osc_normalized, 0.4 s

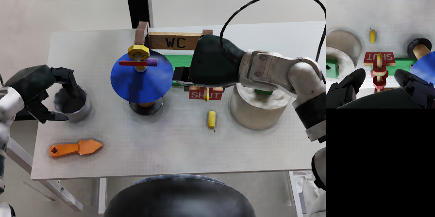R 358 -55 165, 27 0 -96, 4 100 1, 49, tips -16 57 133, -18 115 130, -50 44 61. L 330 217 120, -23 -66 -71, 94 -33 1, 36, tips 28 63 122, 32 107 128, 53 42 46. Camera -8 5 766, 46 3 -89, 1 -100 -3

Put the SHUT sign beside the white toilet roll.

[0.025, 0.000, -0.053, 0.004, 0.005, -0.013, 0.03, 0.000, 0.000, 0.000, 0.000, 0.000, 0.000, 0.000, 0.000, 0.000, 0.000, 0.000, 0.000, 0.000, 0.000, 0.000, 0.10, 0.000, 0.000, 0.000, 0.000, 0.000, 0.000, 0.000, 0.000, 0.000]
